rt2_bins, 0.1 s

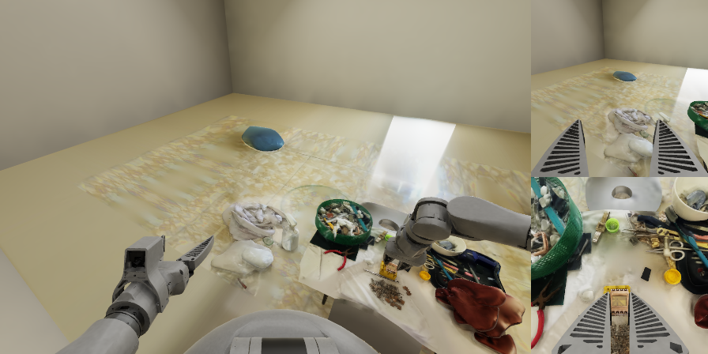R 497 -408 50, 27 -15 -95, -50 -87 0, 29. L 408 242 290, 93 -2 -36, -2 -100 0, 119. Base. Camera 38 26 737, 83 2 -56, 1 -100 -2

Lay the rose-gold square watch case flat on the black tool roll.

0 128 123 135 128 128 128 200 128 128 128 128 128 128 2 128 128 128
